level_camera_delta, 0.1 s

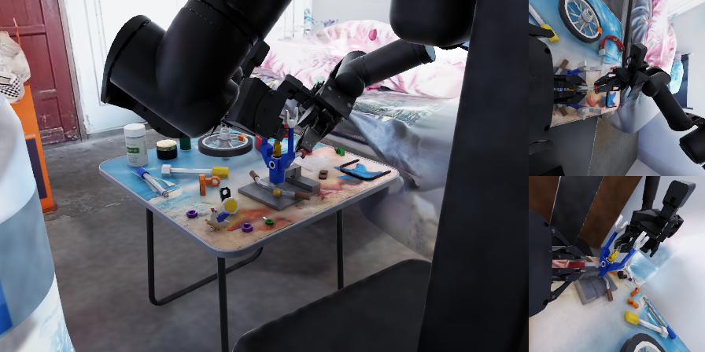R 92 381 1023, -36 36 -86, -49 71 51, 16. L 26 316 948, 58 57 58, 70 -1 -71, 12. Camera 461, 0 40 92, 100 0 0

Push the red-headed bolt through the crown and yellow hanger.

R500500500500500500484 L500502499500500500488
